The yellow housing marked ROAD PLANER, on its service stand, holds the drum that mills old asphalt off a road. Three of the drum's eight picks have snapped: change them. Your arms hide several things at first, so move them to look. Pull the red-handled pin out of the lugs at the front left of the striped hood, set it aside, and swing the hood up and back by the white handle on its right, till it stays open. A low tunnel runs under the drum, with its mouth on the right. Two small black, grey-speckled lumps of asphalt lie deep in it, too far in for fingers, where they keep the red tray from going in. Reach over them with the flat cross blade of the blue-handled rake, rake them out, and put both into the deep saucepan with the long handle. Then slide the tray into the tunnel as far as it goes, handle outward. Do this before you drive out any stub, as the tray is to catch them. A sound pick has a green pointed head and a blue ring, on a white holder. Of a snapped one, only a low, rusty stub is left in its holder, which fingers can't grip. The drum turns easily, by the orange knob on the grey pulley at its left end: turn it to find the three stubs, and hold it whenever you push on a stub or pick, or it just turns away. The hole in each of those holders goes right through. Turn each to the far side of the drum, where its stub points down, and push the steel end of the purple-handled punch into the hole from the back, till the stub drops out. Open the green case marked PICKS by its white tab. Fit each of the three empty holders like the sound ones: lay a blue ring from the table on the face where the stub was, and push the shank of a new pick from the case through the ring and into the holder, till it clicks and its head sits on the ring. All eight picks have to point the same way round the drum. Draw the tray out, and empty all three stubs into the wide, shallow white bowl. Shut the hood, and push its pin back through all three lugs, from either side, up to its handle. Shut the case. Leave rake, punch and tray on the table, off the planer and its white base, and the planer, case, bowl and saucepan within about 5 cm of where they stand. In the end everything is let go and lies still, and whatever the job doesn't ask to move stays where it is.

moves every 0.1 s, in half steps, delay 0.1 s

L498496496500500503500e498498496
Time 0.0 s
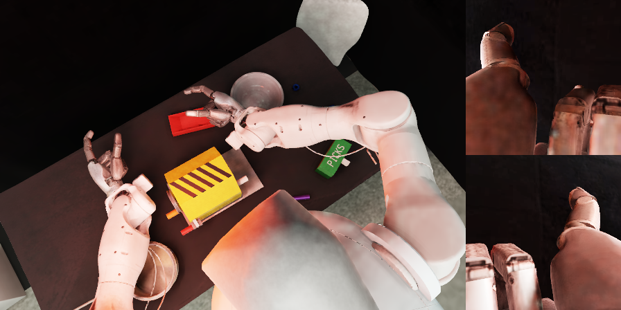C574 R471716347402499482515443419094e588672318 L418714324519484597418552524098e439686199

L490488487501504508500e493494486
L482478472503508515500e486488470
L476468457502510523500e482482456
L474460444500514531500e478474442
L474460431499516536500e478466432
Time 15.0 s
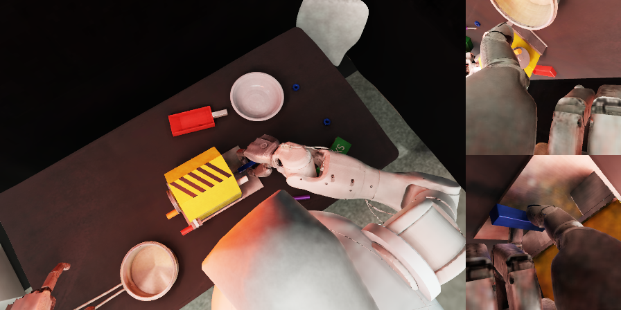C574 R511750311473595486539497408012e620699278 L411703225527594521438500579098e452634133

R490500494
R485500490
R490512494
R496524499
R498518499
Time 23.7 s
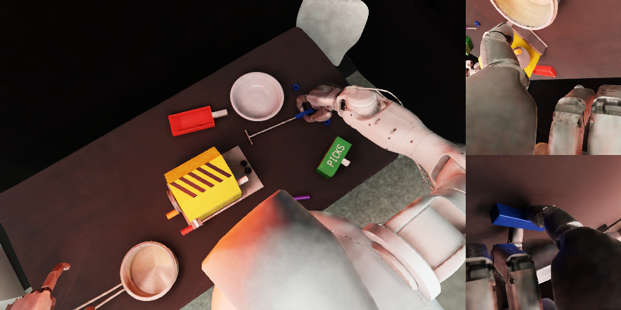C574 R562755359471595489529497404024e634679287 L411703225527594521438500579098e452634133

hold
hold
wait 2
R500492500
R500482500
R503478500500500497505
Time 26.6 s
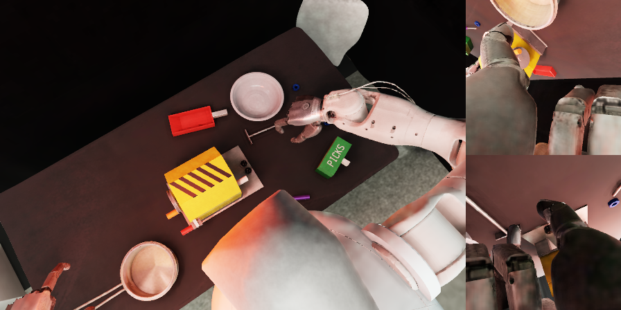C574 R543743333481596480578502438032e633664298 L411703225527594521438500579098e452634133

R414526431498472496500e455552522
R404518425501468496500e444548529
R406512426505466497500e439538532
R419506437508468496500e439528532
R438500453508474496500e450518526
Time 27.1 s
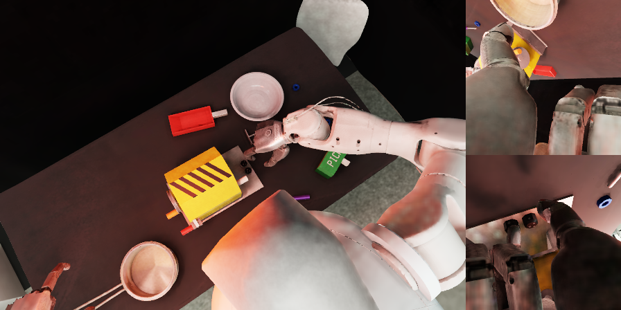C574 R520748313492597478593499463032e621675303 L411703225527594521438500579098e452634133

R463500472505484497500e467508517
R486500491501494498500e486502507
hold
hold
hold
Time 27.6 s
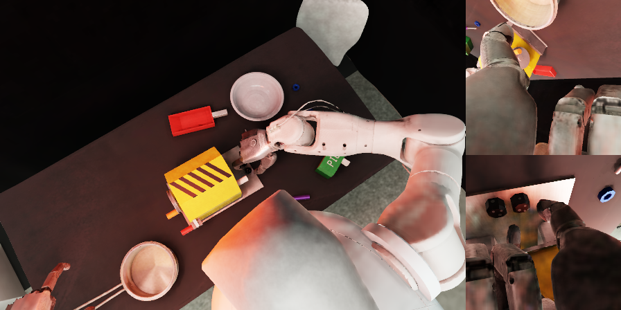C574 R515748310495598480595499470032e615677306 L411703225527594521438500579098e452634133

hold
R498508499
R497518500
R498512499
R500512497
R498516499e491492511
R498510499e491488514
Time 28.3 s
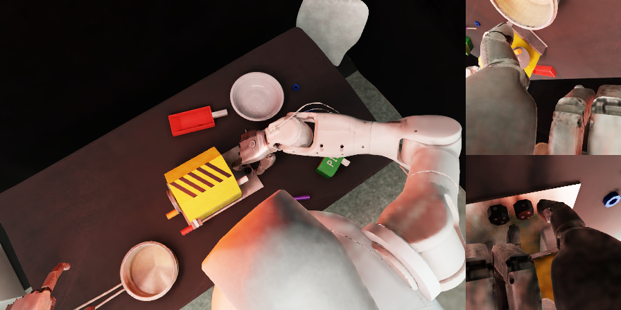C574 R515753310495598480595499470032e614678307 L411703225527594521438500579098e452634133

R497506503
R500512500
R500510500
R501504498500500500495
R500502497500500500495
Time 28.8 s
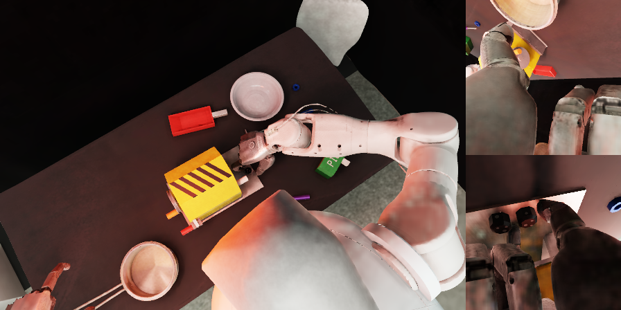C574 R514754310495598480595499470031e613677308 L411703225527594521438500579098e452634133

R500502500500500500493
R500500500500500500493
R501500498500500500493
R501500498500500500493
R500500500500500500493
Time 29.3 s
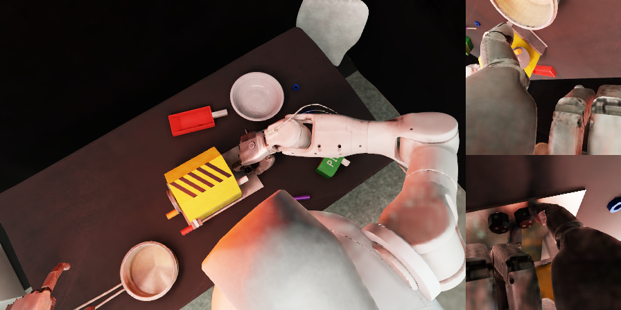C574 R514754310495598480595499470019e613677308 L411703225527594521438500579098e452634133

R500500500500500500493
R500500500500500500495
R500500500500500500495
R500488500500500500507
R500478500
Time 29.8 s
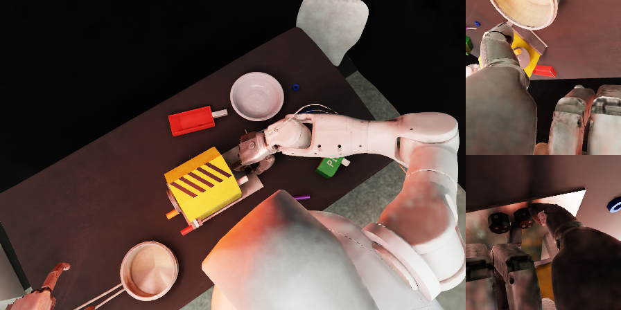C574 R514753310495598480595499470019e613676308 L411703225527594521438500579098e452634133

R500484500e501480511
R500484500e501478511
R499474502
R502484501
R502494501
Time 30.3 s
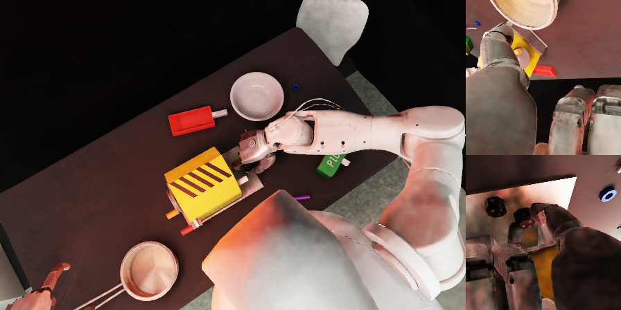C574 R514748310495598480595499470019e614673310 L411703225527594521438500579098e452634133

hold
hold
hold
R491478514e496494505
R473418548496500502500e490478515
R459348570489500507500e485460524
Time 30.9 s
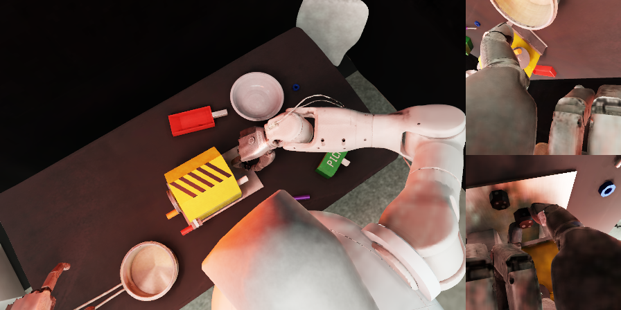C574 R512740314495597478595498470019e613670311 L411703225527594521438500579098e452634133

R458304566485498511500e485450527
R470308545485494511500e488454521
R485368521491496508500e494468513
R495450506e499488504
R500492500
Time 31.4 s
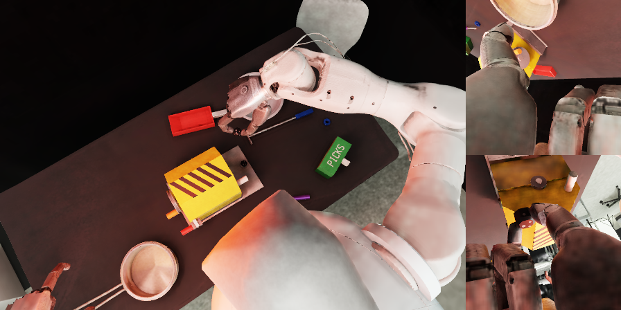C574 R505702325488594468596503472019e610662316 L411703225527594521438500579098e452634133

hold
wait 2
R483502486e489506504
R439506451501496498500e454516514
R394508406504490495500e411524522
R377504373509486495500e384522523
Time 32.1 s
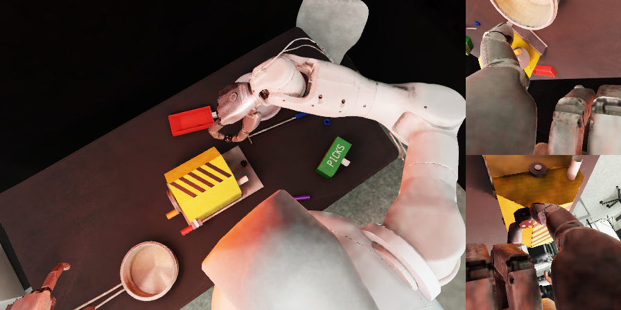C574 R493703314491595470597501475019e601663318 L411703225527594521438500579098e452634133

R389498362515484494500e378514515
R417496378516486493500e393506507
R452496420511490496500e429502501
R482496469506496500500e473500498
R497500495
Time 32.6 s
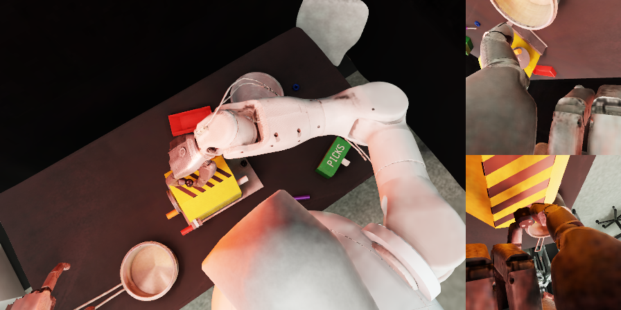C574 R474703289498598480599499484019e579666320 L411703225527594521438500579098e452634133

hold
hold
hold
R497510500
R497518500
R498512499
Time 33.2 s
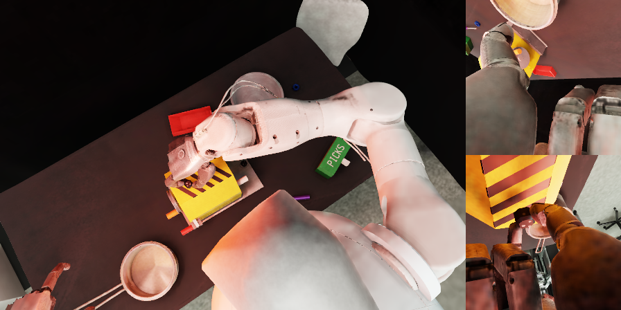C574 R474705289498598480599499484019e578667320 L411703225527594521438500579098e452634133

R498512499
R497516500
R497514500
R498506499500498500515
R498502499500498500515
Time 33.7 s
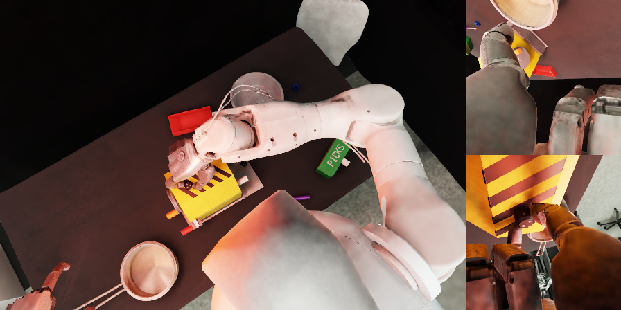C574 R474708289498598480599499485023e578668320 L411703225527594521438500579098e452634133

R500500500500500500508
hold
hold
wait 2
R500490500
R500480500
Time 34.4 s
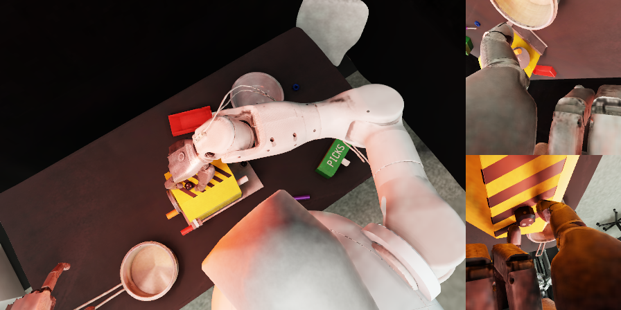C574 R474707289498598480599499485030e578667320 L411703225527594521438500579098e452634133

R499476502
R499476502
R500476500
R500476500
R499486502
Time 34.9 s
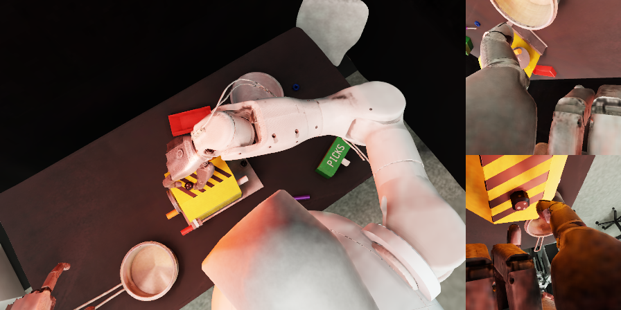C574 R474701289498598480599499485030e578666320 L411703225527594521438500579098e452634133

hold
hold
hold
R508504515494502500500e516504500
R533510554482510503500e554510498
R565518599471516507500e595510493
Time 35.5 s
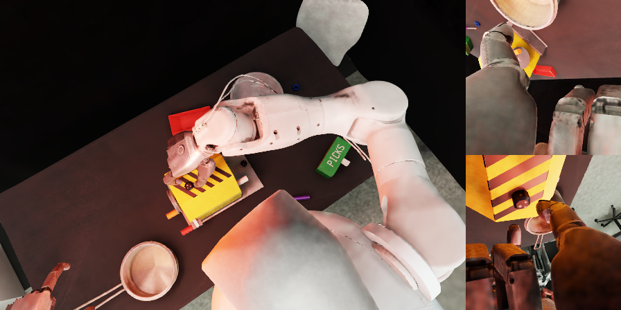C574 R476701294496596474598499482030e584665319 L411703225527594521438500579098e452634133

R596520628469520508500e617504486
R615518631474520509500e616494477
R612514607482516509500e596488476
R575506566493510505500e559488482
R529502524e521494494
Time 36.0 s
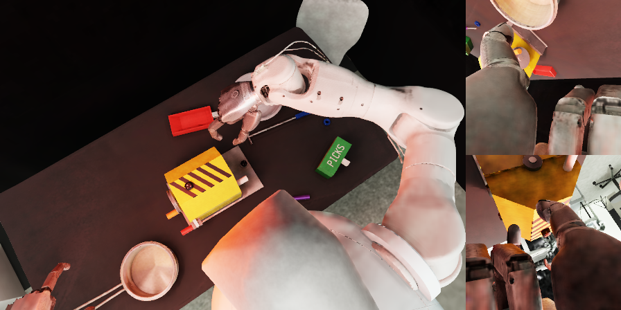C574 R502705322484589456595501468030e607665316 L411703225527594521438500579098e452634133

R505502504
hold
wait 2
R503528500500504500500e503508497
R508598496503514497500e512526486
R522666487506524492500e519544474
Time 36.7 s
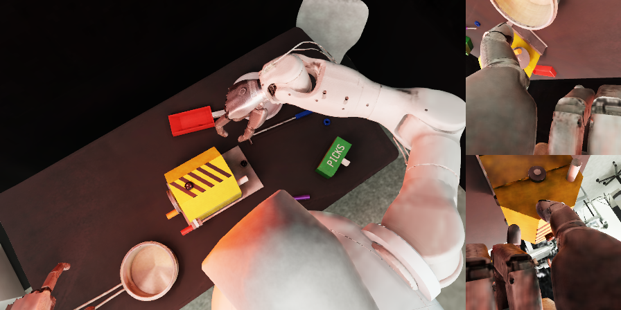C574 R503714323482589459593501463030e610668313 L411703225527594521438500579098e452634133

R539690470505528491500e527550465
R546666458504526493500e527542465
R534604466502518494500e519526474
R514538483500506497500e508510491
R503504497
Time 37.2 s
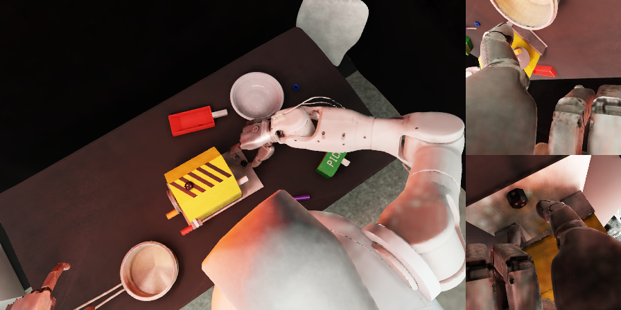C574 R511749316480592465584498446030e615676307 L411703225527594521438500579098e452634133

hold
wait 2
R497510500
R496518499
R497512497
R498512499
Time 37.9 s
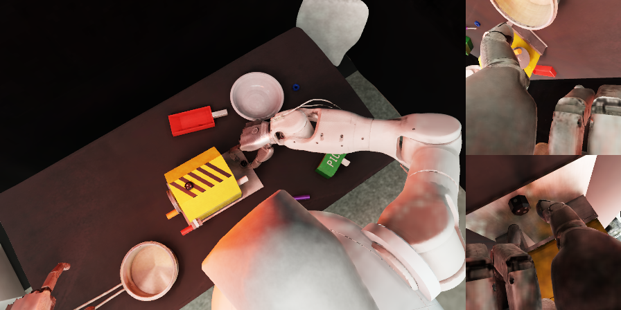C574 R511751316480592465584498446030e614677307 L411703225527594521438500579098e452634133

R500516500
R500510500
R500510500
R500514500
R500510497
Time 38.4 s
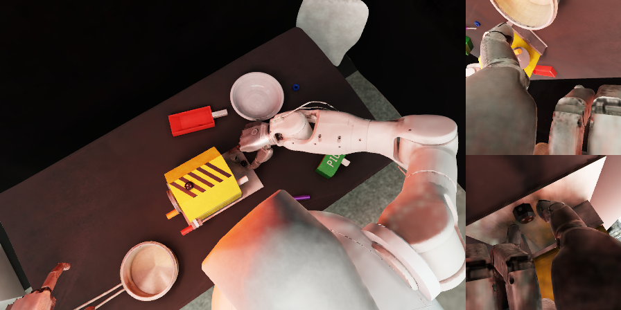C574 R511754316480592465584498446030e613679307 L411703225527594521438500579098e452634133

R500504497500500500495
R500502500500500500495
R500500500500500500493
R500500500500500500493
R500502500500500500493
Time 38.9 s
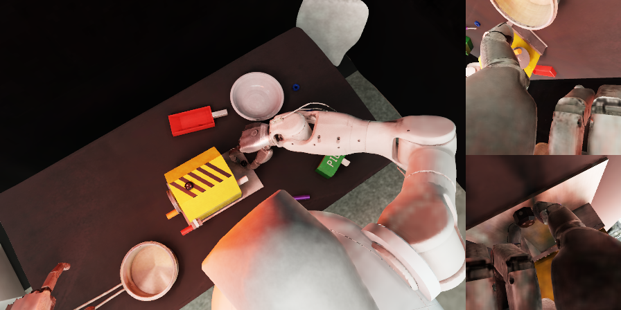C574 R511754316480592465584498446021e613679307 L411703225527594521438500579098e452634133

R500502500500500500493
R500500500500500500493
R500500500500500500495
R500500500500500500495
R500488500500500500507
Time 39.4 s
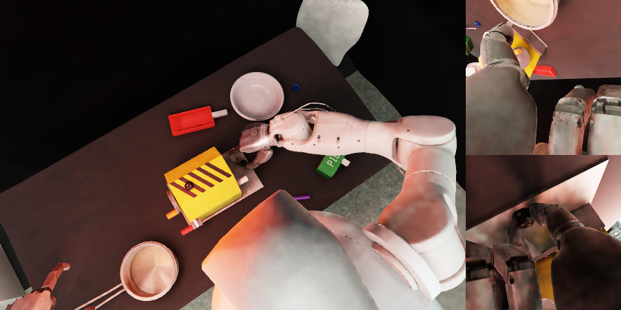C574 R511755316480591465584498446018e613679307 L411703225527594521438500579098e452634133

R500476500
R500484503
R502484501
R500476500
R499484502
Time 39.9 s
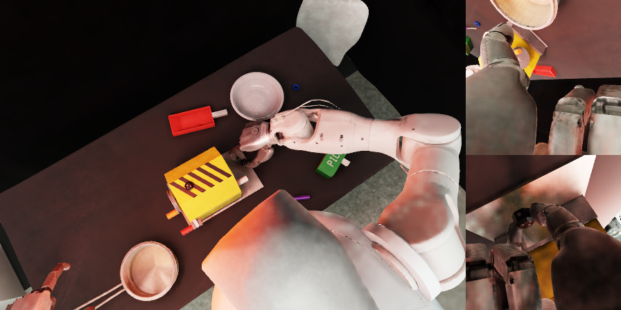C574 R511749316480591465584498446018e614677307 L411703225527594521438500579098e452634133

R500496500
hold
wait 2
R480440520500504506500e504482508
R443306546505508519500e513444522
R438218539509506526500e521418525
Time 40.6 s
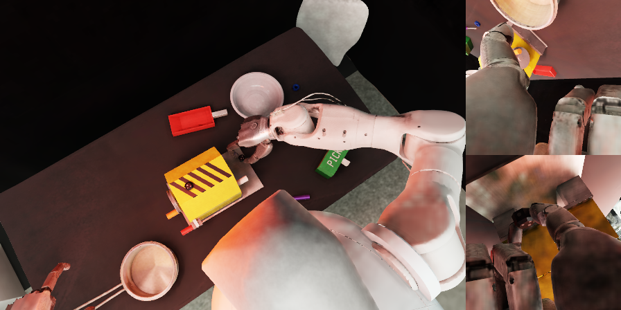C574 R505729320473590466583504444018e616672308 L411703225527594521438500579098e452634133

R468276510509500518500e520434514
R493410499505498507500e509474505
R500486500
hold
hold
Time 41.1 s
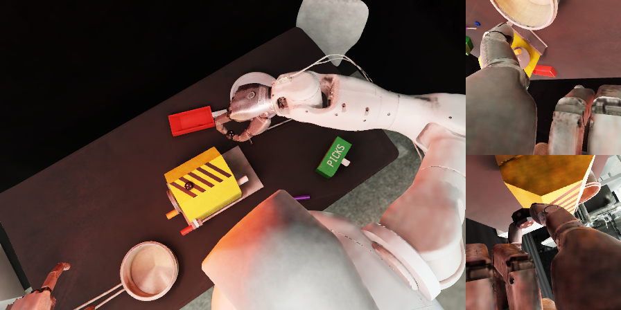C574 R501701321465589470582513444018e614664312 L411703225527594521438500579098e452634133

hold
R475504471495496496500e477512509
R427512400492484485500e423532529
R407514346494472476500e380538537
R432504372501474480500e397522526
R473498446502488491500e454506511
R493500489
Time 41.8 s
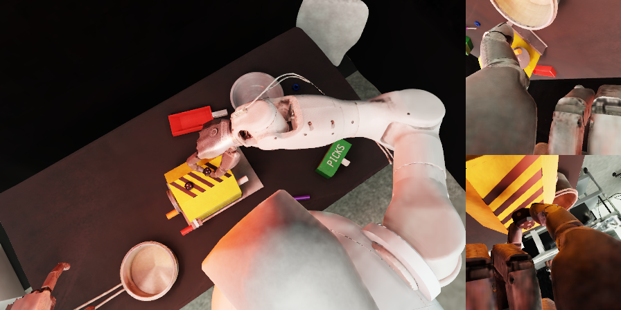C574 R485703295484591463591498458018e599669317 L411703225527594521438500579098e452634133

R500502500
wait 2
R498508499
R498514499
R498516499
R497518497
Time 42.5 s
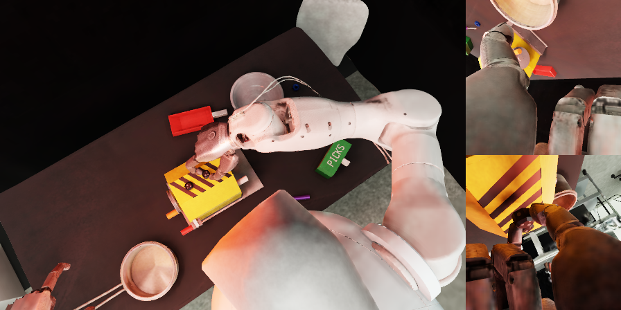C574 R485705295485592463591498458018e598669317 L411703225527594521438500579098e452634133

R496518499
R496516499
R498510499
R500502500500500500516
R500500500500500500516
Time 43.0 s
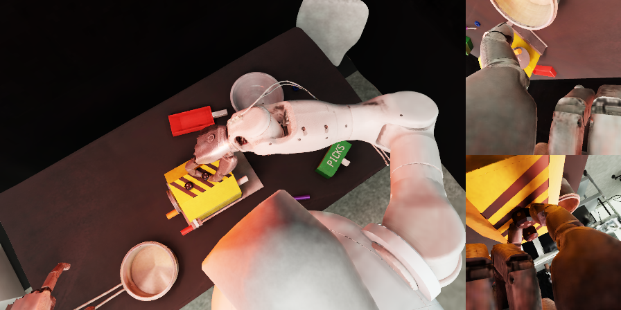C574 R484709295485591463591498458023e597671317 L411703225527594521438500579098e452634133

R500500500500500500508
hold
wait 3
R500490500
R500480500
R500478500
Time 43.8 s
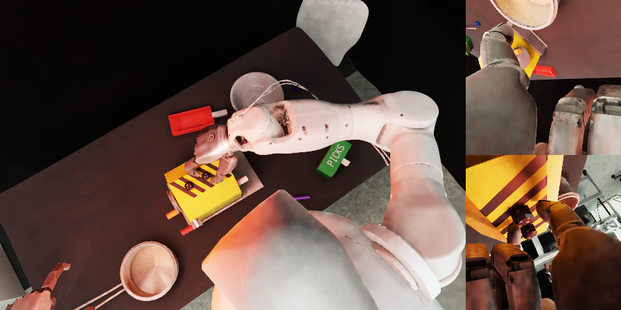C574 R484706295485591463591498458030e597670317 L411703225527594521438500579098e452634133

R500478500
R500476500
R500476500
R500488500
hold
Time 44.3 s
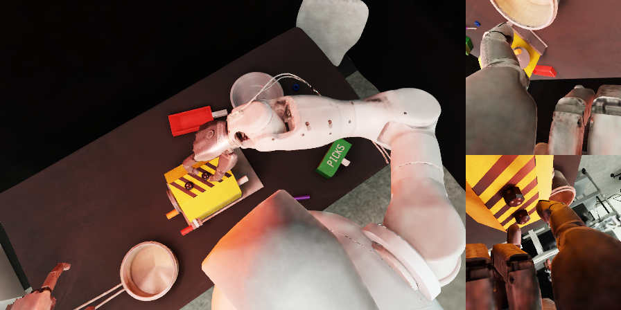C574 R484701295484591463591498458030e598668318 L411703225527594521438500579098e452634133

hold
hold
R511510564510514498500e518498497
R544524681526542493500e552492488
R563524696529546490500e556490487
R536512591512522495500e526494493
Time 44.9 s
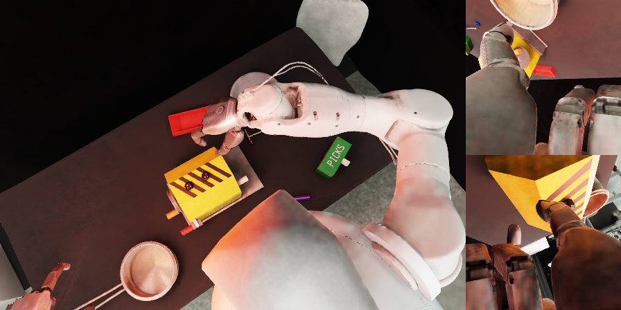C574 R492705323482596481579503439030e603668317 L411703225527594521438500579098e452634133

R507502514
hold
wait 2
R493506515503504500500e492510501
R472520552510518501500e470534496
R456540593514534502500e445566488
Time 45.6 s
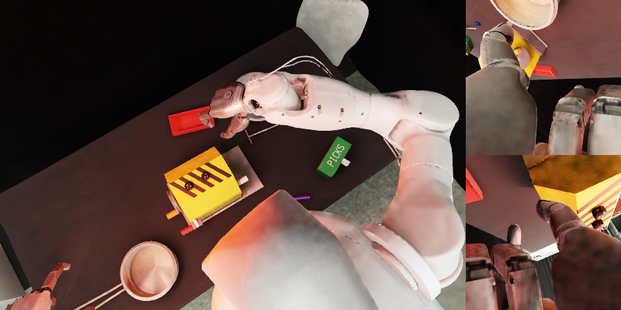C574 R490707331480597487573506432030e601672314 L411703225527594521438500579098e452634133

R458568616514548499500e429590472
R479602615508560494500e422600453
R509634591499562486500e425600437
R535650555494556479500e434588429
R543638520491544479500e450566435
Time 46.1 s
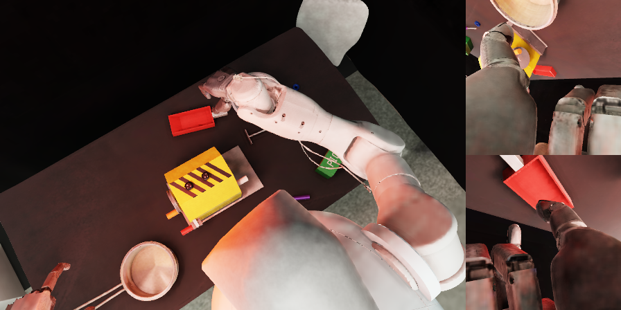C574 R489736359489599503529506404030e585693304 L411703225527594521438500579098e452634133

R533590499492526485500e471538457
R512534495495508493500e489514483
R501506498
hold
hold
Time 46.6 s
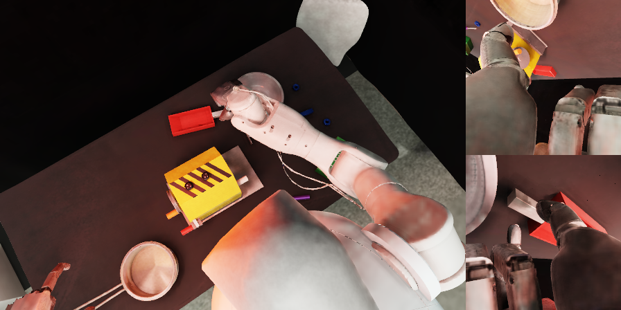C574 R493747359495600500518501402030e580700297 L411703225527594521438500579098e450636134

hold
L504502511e495506503
L519508542504504495500e480522512
L541514582506508490500e461544528
L563514615507510485500e448560543
L586510637510514482500e441570560
L609502647510520482500e440574578
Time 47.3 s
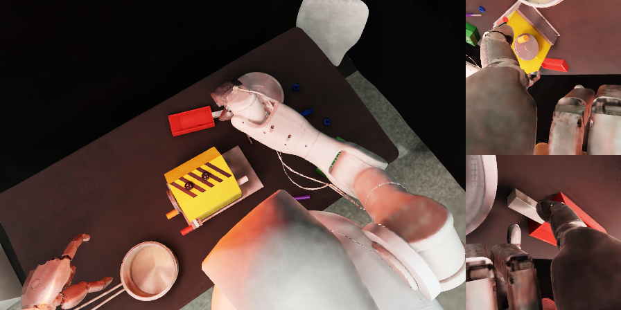C574 R493747359495600500518501402030e580700297 L424707249539589524444502583098e442647143

L628488646506524484500e444572594
L641476637503524487500e452568606
L646474615503526490500e464560608
L637468594502526494500e475546604
L621468570503522497500e485534592
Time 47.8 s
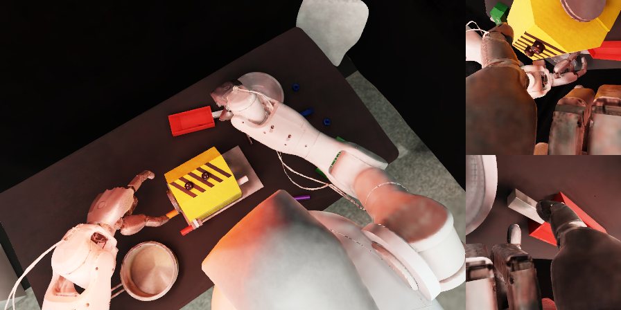C574 R493747359495600500518501402030e580700297 L461701283553584516465504594098e430663167

L595472546501518498500e493522570
L556482524500512500500e498512543
L521494510e500504516
hold
hold
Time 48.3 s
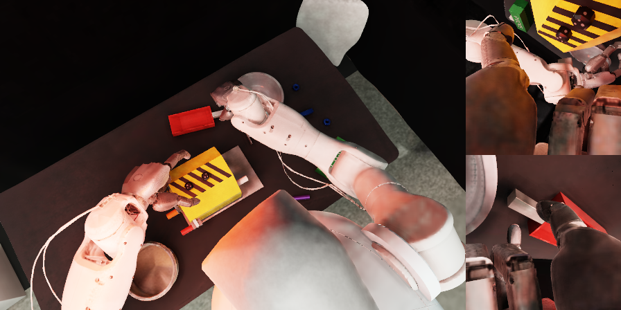C574 R493747359495600500518501402030e580700297 L474697289554583511474504596098e429667179

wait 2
L498510499500498500495
L498524499500500500495
L498518499500500500493
L501516498500500500493
L501524498500500500493
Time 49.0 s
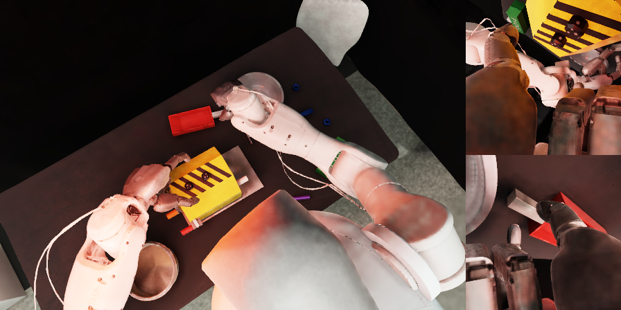C574 R493747359495600500518501402030e580700297 L474701289554583512473503596087e429668179

L501518498498500499493
L500516500500500500493
L500520500500500500493
L503516500498502499493
L503514500500502500493
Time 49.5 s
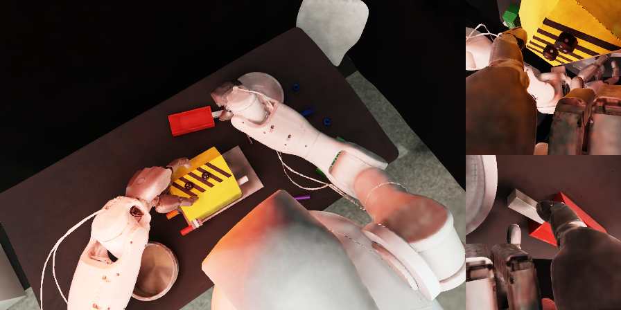C574 R493747359495600500518501402030e580700297 L474706289554583512473504596071e429669179

L501516498500500500493
L501514498500500500493
L501508498500500500493
L501502498500500500493
L500500500500500500493
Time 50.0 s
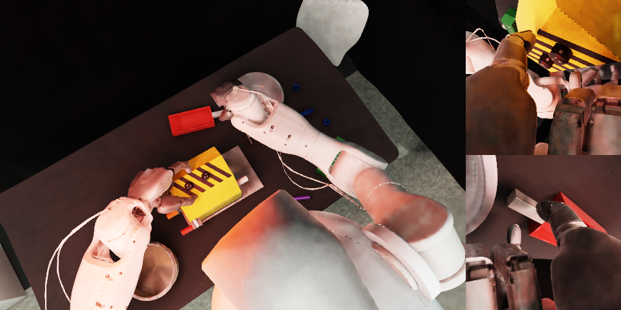C574 R493747359495600500518501402030e580700297 L474709289554583512473504596056e430670179

L500500500500500500493
L500500500500500500493
L500500500500500500493
L500500500500500500493
L500500500500500500493
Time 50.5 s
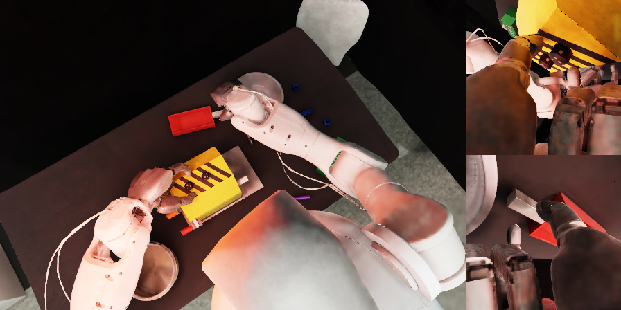C574 R493747359495600500518501402030e580700297 L474709289554583512473504596040e430670179

L500500500500500500493
L500500500500500500493
L500500500500500500493
L500500500500500500493
L500500500500500500493
